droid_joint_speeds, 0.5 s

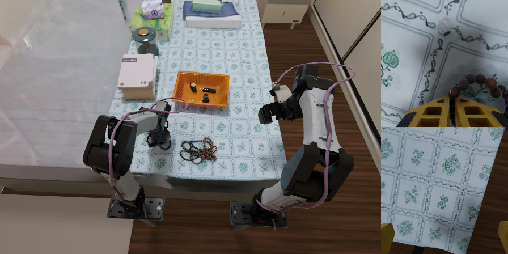R joints -14 88 83 -71 -8 -27, 315 -282 197, 27 9 -96, 25 -97 -1, 94. L joints -14 96 50 -39 -5 -34, 275 179 15, 11 8 -99, 35 -94 -3, 4. Camera -138 14 843, 52 3 -85, 5 -100 0

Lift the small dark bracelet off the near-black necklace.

[0.00, 0.00, 0.00, 0.00, 0.00, 0.00, 0.00, 0.00, 0.01, 0.01, -0.02, 0.00, 0.01, 0.77]
